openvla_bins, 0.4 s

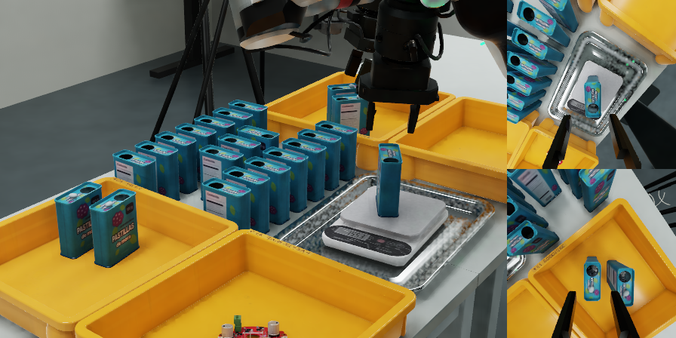R 211 -193 1712, -37 88 29, -24 -40 89, 49. L 220 -73 1333, 3 71 71, 100 3 -7, 49. Camera 668, 0 -91 -41

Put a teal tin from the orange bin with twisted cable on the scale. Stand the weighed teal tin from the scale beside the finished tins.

125 163 144 128 128 128 243 128 171 151 131 127 128 242
